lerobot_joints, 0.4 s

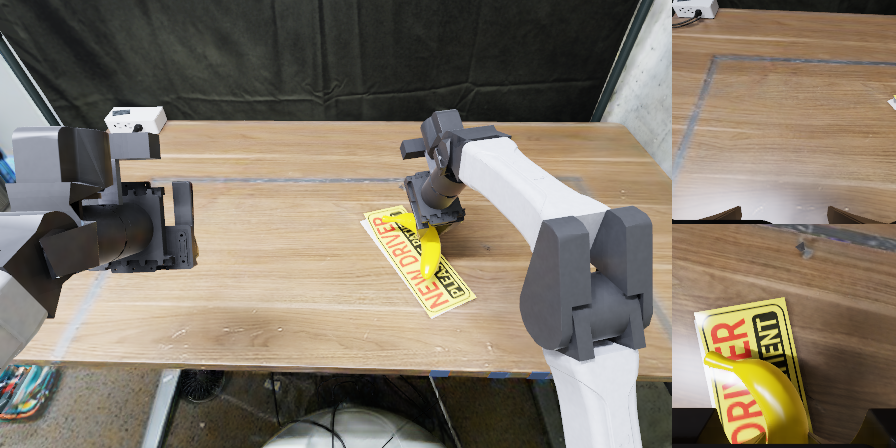R joints 11 136 125 -54 -1 -1, 513 -153 57, 40 9 -91, 20 -98 -1, 31. L joints 0 72 71 -40 0 -1, 341 251 220, 76 1 -65, 1 -100 1, 74. Camera 10 23 621, 69 0 -73, -1 -100 -1
{"right_j1.pos": 10.6, "right_j2.pos": 136.5, "right_j3.pos": 124.6, "right_j4.pos": -54.1, "right_j5.pos": -0.8, "right_j6.pos": -0.5, "right_grip.pos": 43, "left_j1.pos": 0.4, "left_j2.pos": 72.3, "left_j3.pos": 71.1, "left_j4.pos": -39.9, "left_j5.pos": -0.2, "left_j6.pos": -0.7, "left_grip.pos": 100}

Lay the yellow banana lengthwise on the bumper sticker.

{"right_j1.pos": 10.7, "right_j2.pos": 136.7, "right_j3.pos": 120.5, "right_j4.pos": -49.8, "right_j5.pos": -0.4, "right_j6.pos": -0.3, "right_grip.pos": 28, "left_j1.pos": 0.4, "left_j2.pos": 72.3, "left_j3.pos": 71.1, "left_j4.pos": -39.9, "left_j5.pos": -0.2, "left_j6.pos": -0.7, "left_grip.pos": 100}
